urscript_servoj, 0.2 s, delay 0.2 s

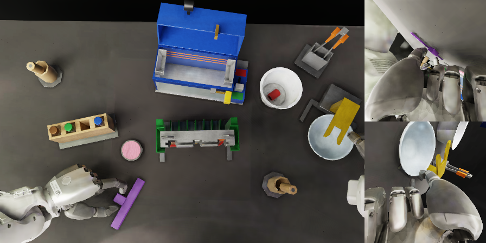R joints 79 -77 -25 104 -22 -49 -28, 416 -389 56, 51 37 -77, 5 89 46, 22, tips -51 -71 198, -48 -99 197, -29 -70 100, -9 -76 95, 9 -85 85. L joints 81 -63 -54 97 -79 -42 31, 249 169 22, -21 -66 -72, 93 -36 5, 30, tips -47 77 194, -44 114 194, -23 78 97, -4 79 91, 17 85 83. Camera 302 11 866, 16 1 -99, 4 -100 -1
servoj([1.3735, -1.3456, -0.4405, 1.8222, -0.3911, -0.8490, -0.4939]) # right
rq_move(195) # right
set_thumb([-0.051, -0.071, 0.198]) # right
set_index([-0.048, -0.099, 0.197]) # right
set_middle([-0.029, -0.070, 0.100]) # right
set_ring([-0.009, -0.076, 0.095]) # right
set_little([0.009, -0.085, 0.085]) # right
servoj([1.4054, -1.1016, -0.9468, 1.6938, -1.3840, -0.7277, 0.5391]) # left
rq_move(178) # left
set_thumb([-0.047, 0.077, 0.194]) # left
set_index([-0.044, 0.114, 0.194]) # left
set_middle([-0.023, 0.078, 0.097]) # left
set_ring([-0.004, 0.079, 0.091]) # left
set_little([0.017, 0.085, 0.083]) # left

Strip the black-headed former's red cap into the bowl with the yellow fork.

rq_move(189) # right
set_thumb([-0.051, -0.072, 0.198]) # right
servoj([1.4503, -1.1766, -0.9272, 1.7621, -1.4410, -0.6635, 0.5118]) # left
rq_move(173) # left
